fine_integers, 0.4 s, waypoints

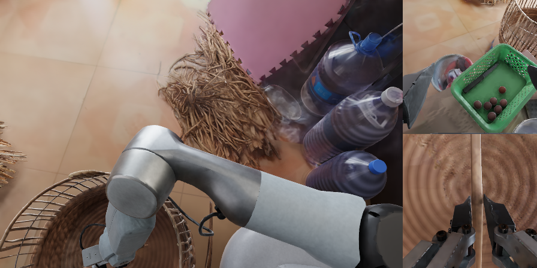R 527 -86 210, 24 20 -95, 45 -89 -7, 13. L 305 574 723, 71 -39 -59, -48 -88 -1, 92. Camera 252 -195 1189, 4 -35 -93, -99 -12 0
52682,-8588,20952,-28924,-6756,-4298,1285,30541,57419,72300,25400,-6594,12854,9220

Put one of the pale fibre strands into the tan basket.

52885,-7569,18224,-28964,-7044,-3904,0,30541,57419,72300,25400,-6594,12854,9220
